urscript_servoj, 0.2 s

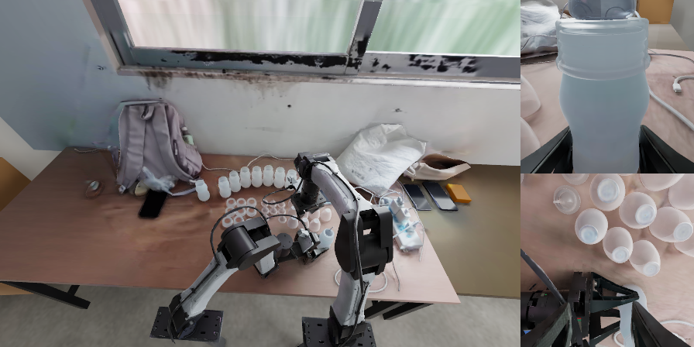R joints 15 109 97 -80 0 -10, 339 -137 132, -3 -1 -100, 43 -90 0, 48. L joints -53 137 49 83 17 1, 273 -211 35, 34 -94 -8, -94 -34 0, 49. Camera -87 -3 799, 67 4 -74, 6 -100 0
servoj([0.2645, 1.9061, 1.6980, -1.3944, -0.0001, -0.1759]) # right
rq_move(131) # right
servoj([-0.9213, 2.3941, 0.8569, 1.4518, 0.2997, 0.0258]) # left
rq_move(128) # left

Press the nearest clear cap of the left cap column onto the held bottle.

servoj([0.3073, 1.9883, 1.7234, -1.3291, -0.0016, -0.1768]) # right
rq_move(132) # right
rq_move(237) # left
